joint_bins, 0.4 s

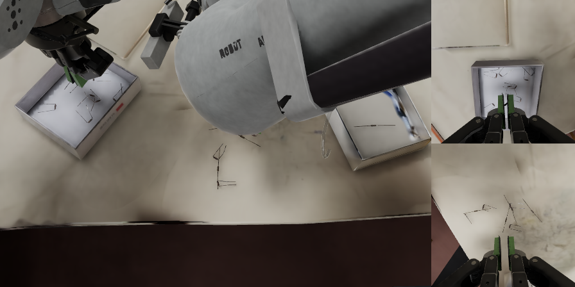R joints 31 1 11 -154 5 148 -35, 276 -35 61, -12 -3 -99, 95 -28 -11, 12. L joints -6 -5 -12 -163 -2 159 18, 345 187 61, 1 0 -100, -56 -83 -1, 7. Camera -14 2 689, 38 1 -93, -1 -100 -2

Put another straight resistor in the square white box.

134 136 125 124 118 148 157 36 128 138 134 129 132 136 188 0
